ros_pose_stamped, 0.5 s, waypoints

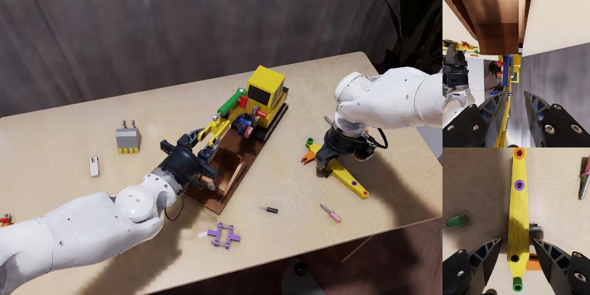R 476 -327 19, 0 -1 -100, -42 91 -1, 54. L 536 -16 160, 69 -71 -15, 71 70 -1, 29. Camera 84 62 819, 52 -12 -84, -23 -97 0
right_pose: {position: {x: 0.4765, y: -0.3270, z: 0.0194}, orientation: {x: 0.213, y: -0.977, z: 0.004, w: 0.002}}
right_gripper: {position: 0.0544}
left_pose: {position: {x: 0.5356, y: -0.0158, z: 0.1601}, orientation: {x: 0.290, y: 0.700, z: -0.255, w: 0.600}}
left_gripper: {position: 0.0286}

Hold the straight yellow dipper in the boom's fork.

right_pose: {position: {x: 0.4760, y: -0.3266, z: 0.0160}, orientation: {x: 0.216, y: -0.976, z: 0.003, w: -0.001}}
right_gripper: {position: 0.0000}
left_gripper: {position: 0.0290}
